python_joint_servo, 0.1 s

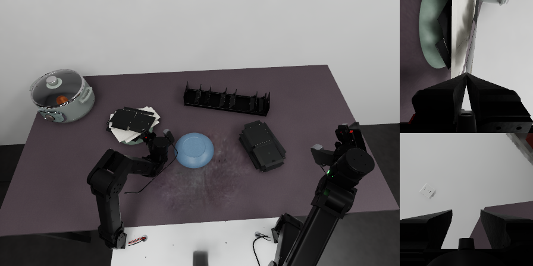R joints -39 39 61 -23 1 -128, 229 -475 422, 80 -60 -5, -42 -50 -76, 44. L joints -30 112 46 46 -53 64, 451 230 86, 87 42 -25, 15 25 95, 1. Camera -97 -3 986, 51 -1 -86, -3 -100 -1
right.servo_j([-0.676, 0.685, 1.071, -0.397, 0.025, -2.242])
right.gripper.move(0.044)
left.servo_j([-0.520, 1.961, 0.808, 0.805, -0.917, 1.109])
left.gripper.move(0.001)

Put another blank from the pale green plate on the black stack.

left.servo_j([-0.523, 1.940, 0.817, 0.765, -0.923, 1.116])
left.gripper.move(0.000)
